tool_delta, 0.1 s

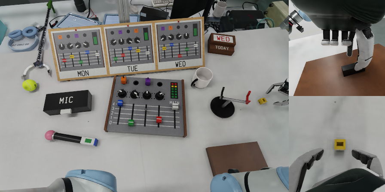R 660 727 361, -48 87 -12, -25 0 97, 54, tips 31 95 210, 31 163 208, 11 102 144, -14 105 142, -31 108 141. L 421 690 -49, 0 100 0, 99 0 12, 47, tips -31 93 214, -34 152 215, -14 98 148, 10 103 143, 26 109 141. Camera 779, 0 89 46, 100 0 0

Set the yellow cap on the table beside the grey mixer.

R498504498499500501501 L500500500500500500506t500500500i500499500
